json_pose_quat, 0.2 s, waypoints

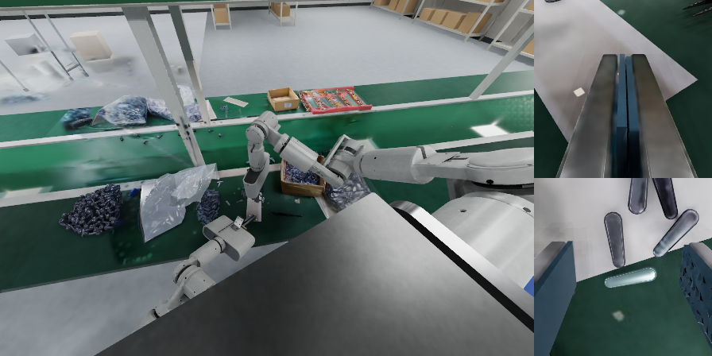R 450 -210 36, 0 0 -100, 65 -76 0, 43. L 377 -139 15, 38 -80 -47, -91 -42 -1, 0. Base. Head -28 52. Camera 54 -29 689, 55 -31 -78, -49 -87 0
{"right": {"position": [0.450, -0.210, 0.036], "rotation": [0.001, -0.937, -0.349, 0.001], "gripper": 0.043}, "left": {"position": [0.377, -0.139, 0.015], "rotation": [0.275, 0.720, -0.462, 0.438], "gripper": 0.000}, "base": [0.000, 0.000, 0.000], "head": [-0.497, 0.901]}

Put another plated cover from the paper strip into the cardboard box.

{"right": {"position": [0.450, -0.208, 0.035], "gripper": 0.016}, "left": {"position": [0.378, -0.139, 0.015], "rotation": [0.271, 0.723, -0.465, 0.434]}}
